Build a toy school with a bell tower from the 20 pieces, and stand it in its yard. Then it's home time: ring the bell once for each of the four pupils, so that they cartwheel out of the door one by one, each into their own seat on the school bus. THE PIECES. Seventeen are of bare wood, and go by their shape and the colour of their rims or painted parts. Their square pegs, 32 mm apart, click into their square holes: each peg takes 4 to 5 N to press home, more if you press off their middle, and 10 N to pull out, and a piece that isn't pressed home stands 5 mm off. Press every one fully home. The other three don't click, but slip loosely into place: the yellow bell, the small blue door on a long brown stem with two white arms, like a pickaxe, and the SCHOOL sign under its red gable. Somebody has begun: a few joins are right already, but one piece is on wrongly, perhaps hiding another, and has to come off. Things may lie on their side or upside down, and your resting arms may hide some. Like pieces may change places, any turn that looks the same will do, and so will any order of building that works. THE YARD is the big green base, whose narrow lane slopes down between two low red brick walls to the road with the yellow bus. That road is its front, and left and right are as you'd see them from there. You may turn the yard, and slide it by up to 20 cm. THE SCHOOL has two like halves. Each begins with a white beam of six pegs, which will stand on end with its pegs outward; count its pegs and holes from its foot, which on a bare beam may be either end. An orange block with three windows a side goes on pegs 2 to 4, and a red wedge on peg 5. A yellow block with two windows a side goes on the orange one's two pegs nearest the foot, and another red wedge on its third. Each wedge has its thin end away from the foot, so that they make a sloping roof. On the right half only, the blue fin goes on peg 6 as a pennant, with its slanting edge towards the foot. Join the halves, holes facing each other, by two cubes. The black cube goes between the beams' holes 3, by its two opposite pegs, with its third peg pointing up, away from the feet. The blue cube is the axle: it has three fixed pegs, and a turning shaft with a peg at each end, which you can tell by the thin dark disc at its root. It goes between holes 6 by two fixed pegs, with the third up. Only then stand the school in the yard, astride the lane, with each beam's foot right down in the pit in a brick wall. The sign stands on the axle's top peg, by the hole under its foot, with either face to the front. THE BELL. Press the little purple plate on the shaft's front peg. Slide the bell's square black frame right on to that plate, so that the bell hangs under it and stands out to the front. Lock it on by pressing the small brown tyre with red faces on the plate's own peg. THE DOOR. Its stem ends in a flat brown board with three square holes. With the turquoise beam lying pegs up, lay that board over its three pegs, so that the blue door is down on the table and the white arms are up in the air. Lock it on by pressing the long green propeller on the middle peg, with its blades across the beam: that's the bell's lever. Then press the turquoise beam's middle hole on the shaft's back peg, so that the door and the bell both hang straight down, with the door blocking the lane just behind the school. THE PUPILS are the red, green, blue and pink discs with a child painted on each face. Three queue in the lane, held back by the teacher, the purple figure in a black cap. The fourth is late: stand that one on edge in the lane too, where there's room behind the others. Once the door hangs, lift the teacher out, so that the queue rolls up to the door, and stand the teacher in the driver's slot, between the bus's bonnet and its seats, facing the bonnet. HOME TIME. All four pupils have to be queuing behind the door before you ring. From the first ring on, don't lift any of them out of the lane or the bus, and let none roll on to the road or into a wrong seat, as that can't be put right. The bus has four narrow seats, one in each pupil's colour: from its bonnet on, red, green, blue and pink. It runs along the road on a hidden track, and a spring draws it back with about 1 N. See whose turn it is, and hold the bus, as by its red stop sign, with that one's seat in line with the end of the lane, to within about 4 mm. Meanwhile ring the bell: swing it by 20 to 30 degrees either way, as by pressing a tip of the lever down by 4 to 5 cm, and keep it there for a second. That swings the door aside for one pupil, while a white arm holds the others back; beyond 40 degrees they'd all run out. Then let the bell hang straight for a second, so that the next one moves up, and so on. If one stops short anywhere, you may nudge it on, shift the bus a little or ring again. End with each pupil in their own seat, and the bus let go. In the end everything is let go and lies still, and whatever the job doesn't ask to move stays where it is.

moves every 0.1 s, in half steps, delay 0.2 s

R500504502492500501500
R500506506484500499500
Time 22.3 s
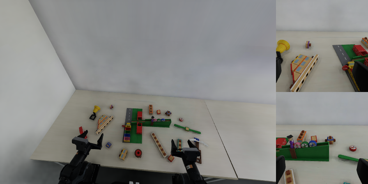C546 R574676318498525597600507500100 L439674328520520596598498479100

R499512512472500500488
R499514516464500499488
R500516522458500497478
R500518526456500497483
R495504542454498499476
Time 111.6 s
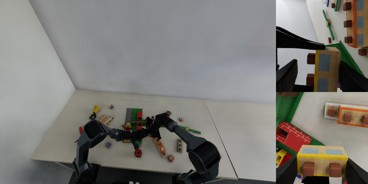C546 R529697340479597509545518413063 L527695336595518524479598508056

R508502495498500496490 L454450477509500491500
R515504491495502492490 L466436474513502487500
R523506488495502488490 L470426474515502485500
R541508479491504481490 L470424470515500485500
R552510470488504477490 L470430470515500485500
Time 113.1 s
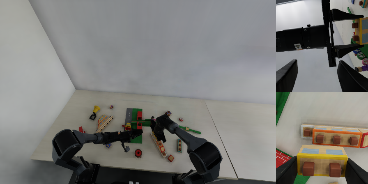C546 R542701335498600503544504410063 L514672328597501525494597522056

R516528497496500496490
R514526499
R512520501
R510514499
R510512499
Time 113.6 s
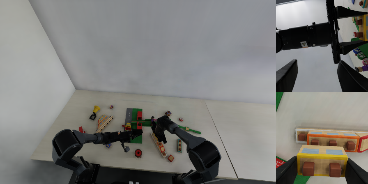C546 R543704335498600502543503410063 L514672328597500525494597523056

R510512497
R510512497
R508512497
R506508498
R504504500
R504502500
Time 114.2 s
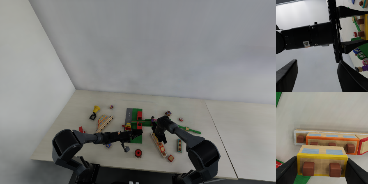C546 R544705334499600501543501410063 L514672328597500525494597523056

hold
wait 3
R502502502
R502504502
R504506504
R504506504500502498490
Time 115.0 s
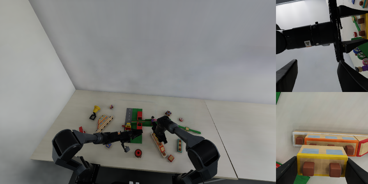C546 R545705335500600501543501410063 L514672328597500525494597523056

R502504502
hold
hold
hold
R498502500
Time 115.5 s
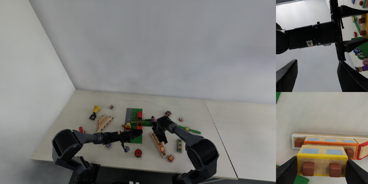C546 R545706335501600500543500410063 L514672328597500525494597523056

R498504502
R498504502
R498506500
R498506498
R498506498
R498506498
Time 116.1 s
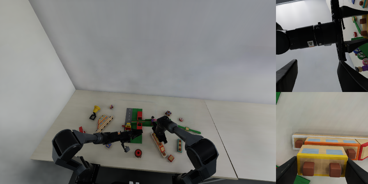C546 R545707335501600500542500409063 L514672328597500525494597523056

R498508500
R498508500
R498508500
R498504498
R498502498
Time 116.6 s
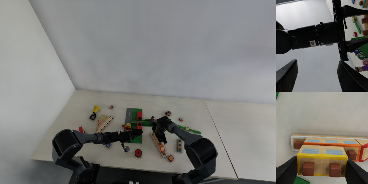C546 R545708335501600500542500409063 L514672328597500525494597523056

hold
hold
R500506496498498500506
R502510496
R502512494496498498500
R503516492
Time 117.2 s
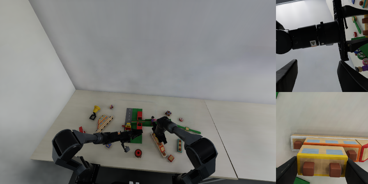C546 R545708335501600500542500409063 L514672328597500525494597523056

R503518490
R505522488494500498500
R505524486492500497500
R507526483490500497500
R507524483492500497500
R507522483492500497500
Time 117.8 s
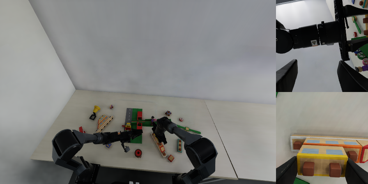C546 R545709335501600500542500409063 L514672328597500525494597523056

R505518484492500497500
R505518484492500497500
R505518484492500497500
R505518484492500497500
R507518483492500497500
R507518485492500497500
R507518485492500497500
R505518484492500497500
R505518484492498497500
R505518484492500497500
R507518483492500497500
R507518485492500497500
R507518485492500497500
R503512490494500498500
R502506494498500498500
R500502498500500500500
R498496502
R498498502502500500520
R498498502502500500520
R498498502500500500511
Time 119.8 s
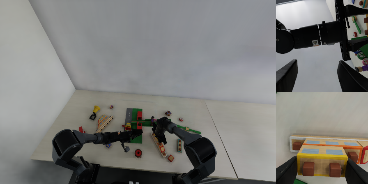C546 R545710335501600500542500409071 L514672328597500525494597523056

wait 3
R498492500
R498488500
R498488502
R500490500
R500492498
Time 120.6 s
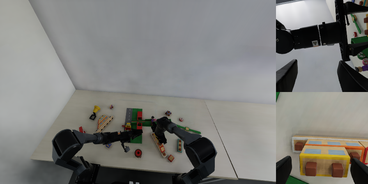C546 R545709336501600501542501409082 L514672328597500525494597523056

R500492498
R500492498
R500492498
R500494498
R500496498
hold
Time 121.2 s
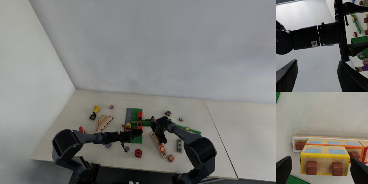C546 R545709336501600501542500409082 L514672328597500525494597523056

hold
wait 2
R498480500 L500494522496492500500
R498460500 L499486546492486499500
R507448491500498500500 L497476570486478497500
R519448481500494500500 L496468586482474495500
